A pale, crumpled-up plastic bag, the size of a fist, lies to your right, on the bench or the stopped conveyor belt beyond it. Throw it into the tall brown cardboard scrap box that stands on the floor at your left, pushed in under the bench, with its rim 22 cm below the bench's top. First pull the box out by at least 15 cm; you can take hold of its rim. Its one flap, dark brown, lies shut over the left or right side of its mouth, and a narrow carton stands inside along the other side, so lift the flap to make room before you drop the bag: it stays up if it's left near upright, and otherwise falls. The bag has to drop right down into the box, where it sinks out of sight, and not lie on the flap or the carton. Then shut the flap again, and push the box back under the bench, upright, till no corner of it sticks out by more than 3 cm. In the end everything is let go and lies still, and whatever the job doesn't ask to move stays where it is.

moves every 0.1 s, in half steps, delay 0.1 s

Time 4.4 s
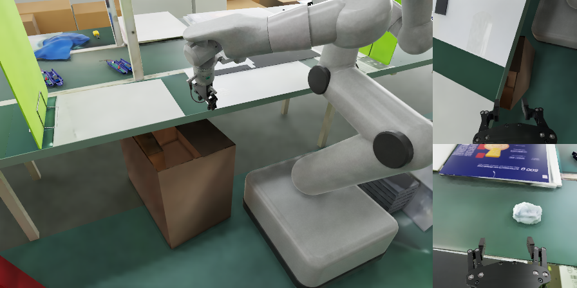C538 R614592628456555571585502552071e686587521 L494622458499586550563540433039e566541406

L498550456486514514500
L499542470489510511500
L501548487492508510500
L502564490489510511500
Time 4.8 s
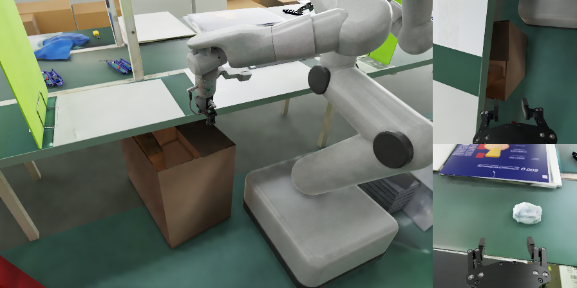C538 R614592628456555571585502552071e686587521 L493631449495591541553538424039e569546408

L503562497491510507500
L502562505493508508500e497526512
L502562512493508508500e494516509
L507554509494508504500
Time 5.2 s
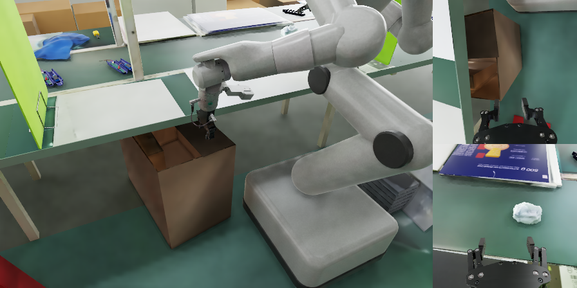C538 R614592628456555571585502552071e686587521 L493644448491594534544535417039e570554412

L501534509497504503500
L501528507497502503500
L502528505497504503500e491498496
L502526505e487494495
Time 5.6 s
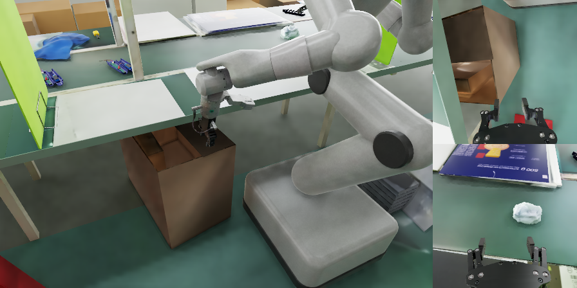C538 R614592628456555571585502552071e686587521 L493651449490594531540533415039e569557414

L503522497497504501500
L503518499497502503500
L501512503
L500512504499502502500
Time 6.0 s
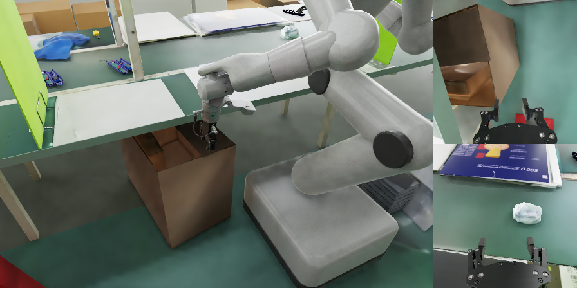C538 R614592628456555571585502552071e686587521 L494655449489595530538532413039e568556413

L501514503
L501516503497502501500
L501512503e492498499
L500506504e493496497
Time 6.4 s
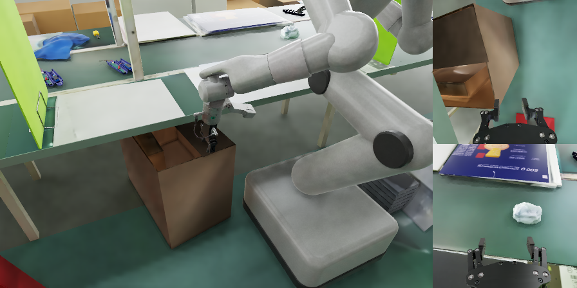C538 R614592628456555571585502552071e686587521 L494658450488595529537531412039e568557414

hold
hold
hold
L494512504500498500505
L487522512503498499505
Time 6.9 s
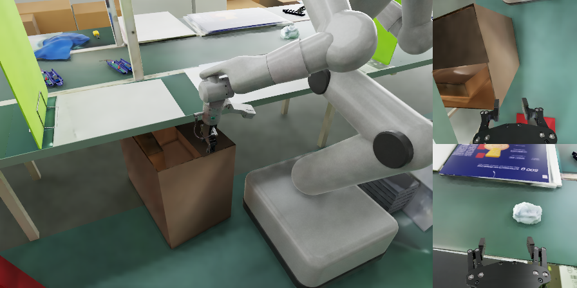C538 R614592628456555571585502552071e686587521 L494658450488595529537531412040e567558414

L474538526504496500500
L466552531504494500500
Re518492509 L471544529506496500500
Re521490511 L469542528506496500500
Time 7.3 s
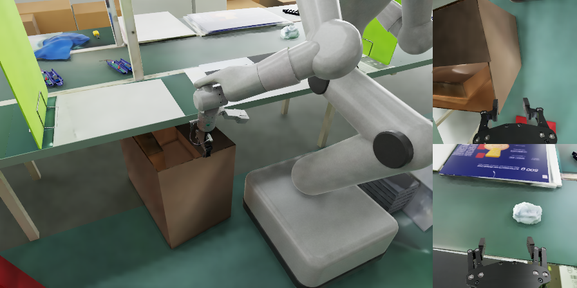C538 R614592628456555571585502552071e687587521 L489666454488594531540533414043e561563417

L466552529504494500500
L465550533504496500500
L467550534504496500500
L464554535506494500500
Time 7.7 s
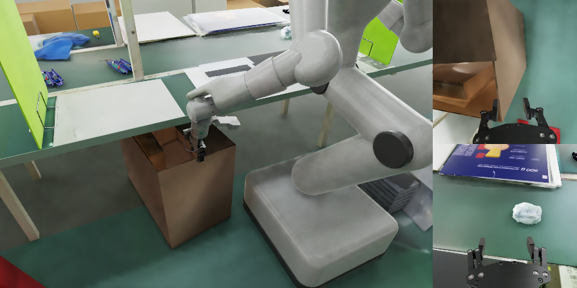C538 R614592628456555571585502552071e689586523 L483676459487593533543535417043e554570423

Re523488512 L469550535506496500500
Re526488515 L472550532504496502500
L472556532
L481554531e450518544
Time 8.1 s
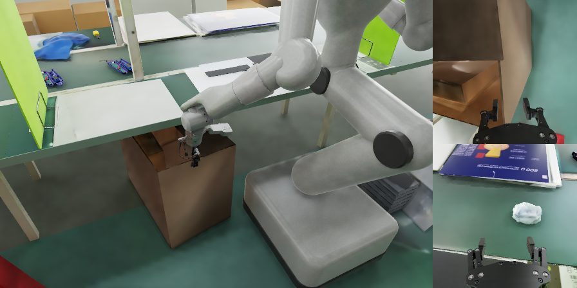C538 R614592628456555571585502552071e691584524 L477687464485592535545538419043e545575431

L485548526e453514541
L492544520
Re524486514 L493542523
Re528484516 L492530519501500498477
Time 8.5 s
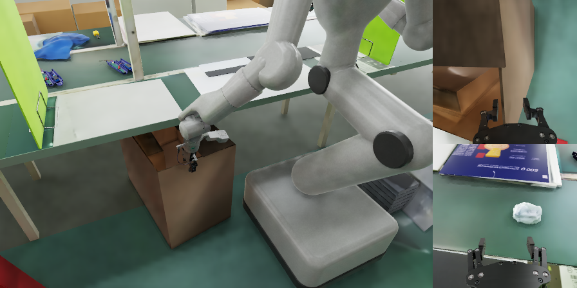C538 R614592628456555571585502552071e692584524 L475697468485592536545538419043e537578439

L494520515501500498477
L494508509500500500464
L501504503500500500476
L504504495498500499487
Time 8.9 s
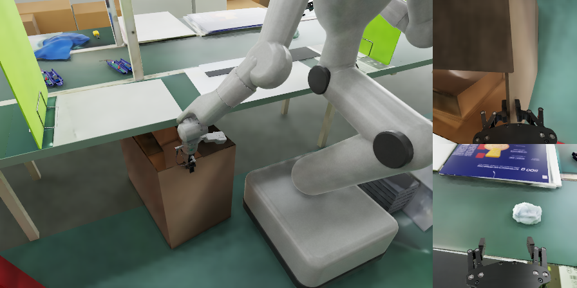C538 R614592628456555571585502552071e694583526 L473700471485592537545539420014e533580445

L504504495498500499487
L504504495498500499487
R504506506498500499460 L509500489
R506512511498502499460 L511498483
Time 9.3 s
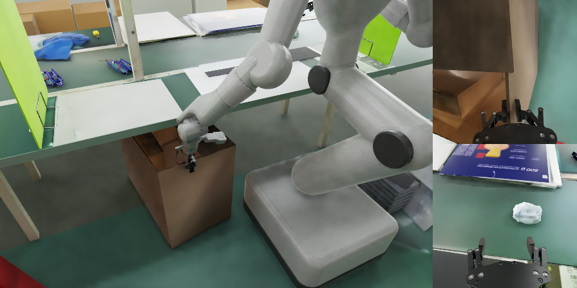C538 R614592628456555571585502552065e695582526 L473700471485592536545539420014e534580444

R514524523497504497460 L518494466494500498490
R519534532495506496460e515486526 L520492456493500497490
R525540540493506495472e517484533 L524492447491500496490
R531546545492506493488 L525492445489500495490
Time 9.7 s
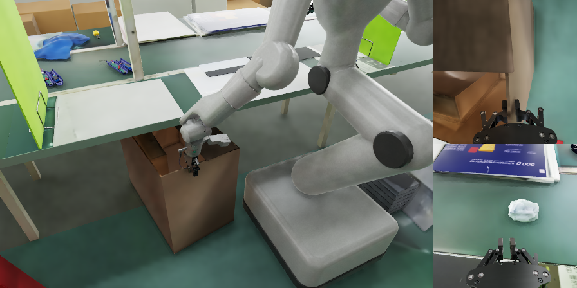C538 R617598633459558570587502549006e696581529 L477700464487594532546534418012e537579440

R522534535495506496500 L516494461491500496490
R521534534494506498500 L517494459493500497490
R525542540493506495500 L521494454493502497491
R525538540493506495500e506488533 L520494450493502497491
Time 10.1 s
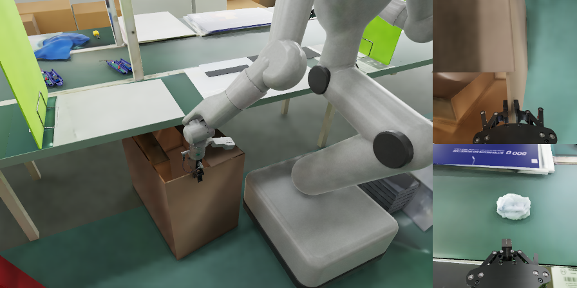C538 R622606640464563569589501545000e696580534 L482699455490596525547527416010e540577435

R525538540493506495500e505486535 L521494448492500499491
R531542545494506493500 L525494443494500500492
R522534535495504496500 L522496451e502480475
R518526529497504497500 L521496448496502498492e499478476
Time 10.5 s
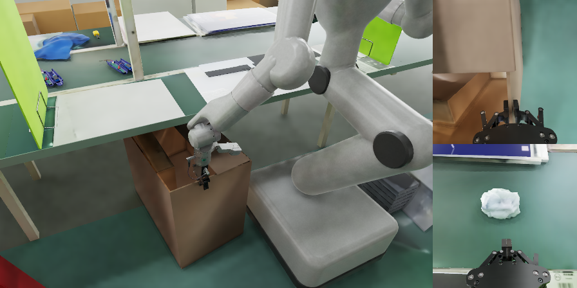C538 R627615648469568567591501542000e696578540 L488699444492598520547522414008e543574431

R515524528496504498500 L520494446494504498493
R514522523496504498500 L522496446494502498493
R508512516 L518496456
R503508510498502499500 L514496467498500499493
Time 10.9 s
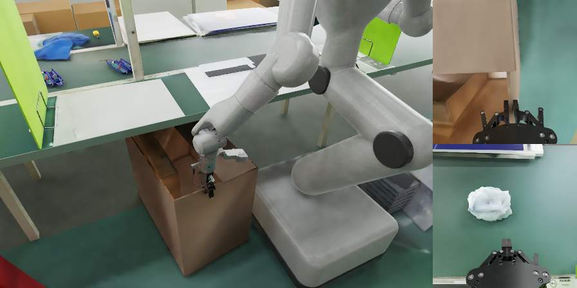C538 R631620653472570566592500539000e695577544 L492699434493598517546519413008e544571427

R502506505 L512498470
R500504504e505492509 L510498476498502499493
R501504503e507492509 L508498480
R505502504 L506496485498500499493
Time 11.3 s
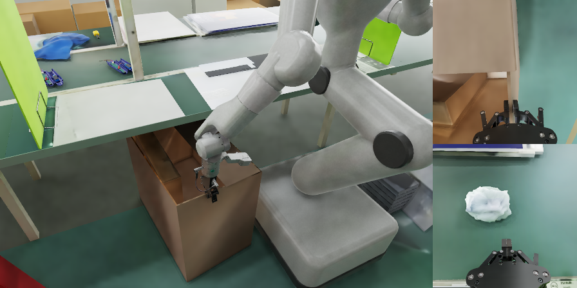C538 R631621654472571565592501539000e695577545 L495699429494598516546518413007e544570425

L503496486
L503498486
L503498486497500501493
L504498484
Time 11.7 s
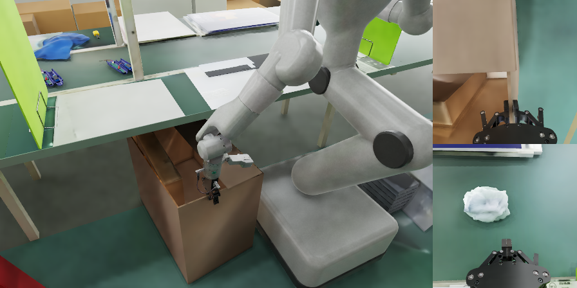C538 R631622654472571565592500539000e695577545 L496699426494599515546517413007e545569425

L502498490
L498496495
L497498497
L496498498
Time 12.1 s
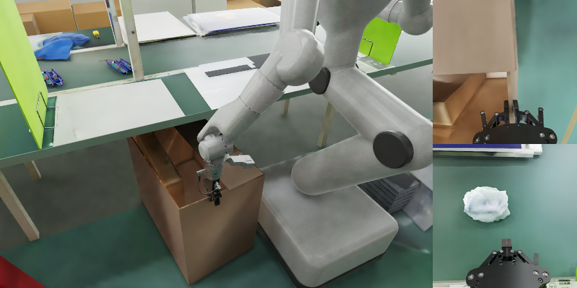C538 R631622654472571565592500539000e695576545 L497698425494599514546516413007e545569424

L496498498
L496498500
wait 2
R495520513498498499504 L498498499500502500515
R488540525498496499500 L498500499500500500515
R484550534501494498500 L500490504503500497512
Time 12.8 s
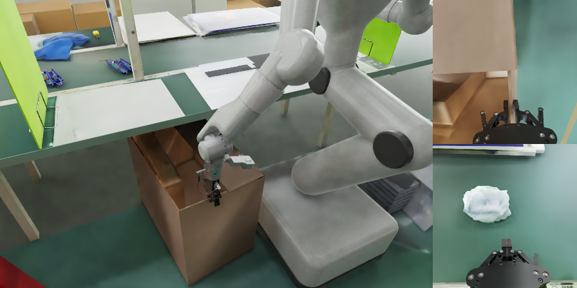C538 R631624656472571564592501540000e694576547 L497698424494599514546515412014e545569424

R479554537500494500500 L503480508502500494500
R486534524 L500482500
R484518528 L502472505501498492500
R478516538502498501500 L505458513503498486500
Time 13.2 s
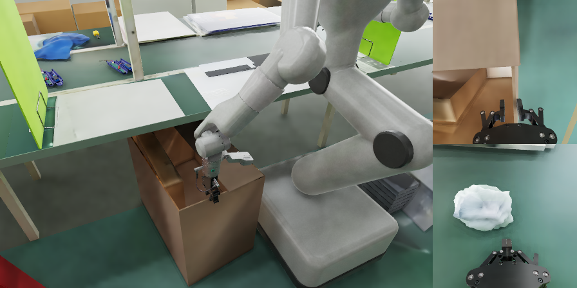C538 R628633662470571563591500542000e690575553 L497694425497599515547515413021e545567423

R474510541 L499472539503500482500
R474500541 L502494559503498477500
R476496538 L495508580506498479500
R477494534 L494514578506498481500
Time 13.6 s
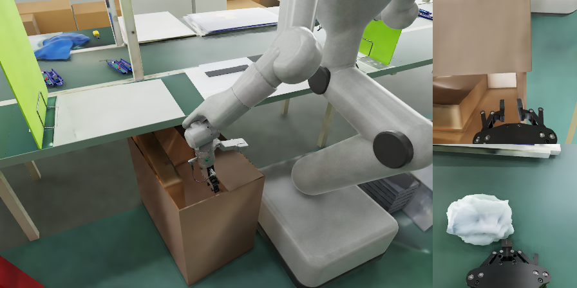C538 R624636670470571563590500543000e683574559 L498690433511598517550509414021e542567424

R481496525 L497514559504500484500
R480496527 L504526547503500486500e458518544
R478498532 L515542543502498486500e451522558
R476496538 L520554536503500488500
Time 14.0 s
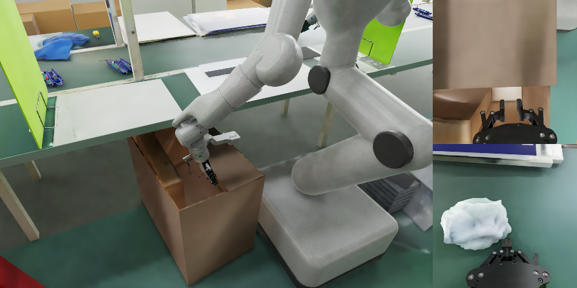C538 R621636676470571563590500543000e678572563 L498694444522596519551506414021e534573433

R474494537 L523560529503500493500
R485480520500502500500 L524542521500498494500
R494466504500504500500 L521522522
R507452483500508500500 L518498514
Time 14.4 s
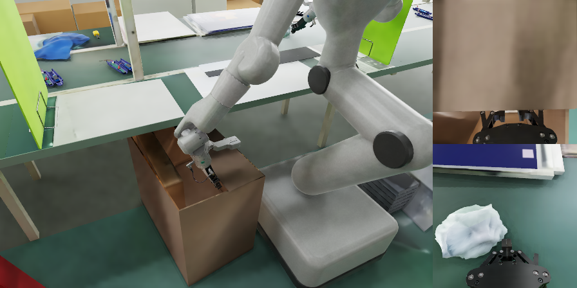C538 R618633681470571564591500542000e673570568 L502704449526594521552504415021e526577446

R522446468500510500500 L519482508e536490443
R515466474 L512482498
R503474467500514500540 L516466498
R493464454500526500540 L516446504
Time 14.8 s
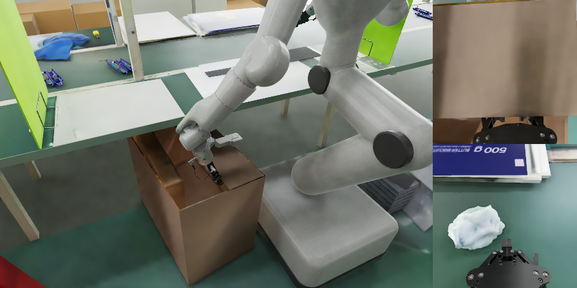C538 R621624677475571566593499536005e676573563 L503700451527594521552504415021e532575439

R466466445501528503540 L522436505
R459476447499530502540 L527434507
R461486458497522503528 L524450505
R455490462498520506515 L527452507
